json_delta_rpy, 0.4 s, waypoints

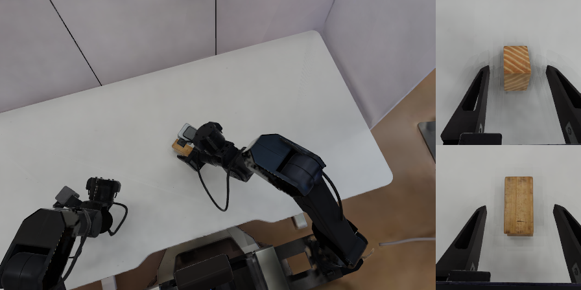R 399 -46 60, 58 49 -66, 64 -77 0, 66. L 317 263 24, 40 31 -86, 63 -78 1, 57. Camera 28 -16 1011, 34 -11 -93, -32 -95 0

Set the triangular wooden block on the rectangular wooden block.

{"right": {"position": {"x": -24.0, "y": -76.5, "z": 46.8}, "rotation": {"roll": 0.3, "pitch": -0.8, "yaw": -0.1}, "grip": 0.87}, "left": {"position": {"x": 0.3, "y": 1.0, "z": -8.6}, "rotation": {"roll": 0.2, "pitch": 0.3, "yaw": 0.0}, "grip": 0.44}}
